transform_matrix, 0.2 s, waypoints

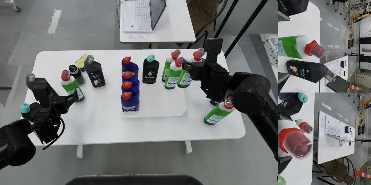R 585 -253 297, 84 5 -54, 6 -100 0, 65. L 507 295 203, 90 3 -43, 3 -100 1, 97. Camera 146 -7 851, 47 -3 -88, -2 -100 2
right matrix: 0.536 0.062 0.842 0.585 0.037 -0.998 0.050 -0.253 0.843 0.004 -0.537 0.297; gripper: 0.065
left matrix: 0.425 0.032 0.904 0.507 0.020 -0.999 0.025 0.295 0.905 0.007 -0.426 0.203; gripper: 0.097

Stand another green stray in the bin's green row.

right matrix: 0.543 0.051 0.838 0.569 0.034 -0.999 0.038 -0.224 0.839 0.008 -0.544 0.286; gripper: 0.024
left gripper: 0.096
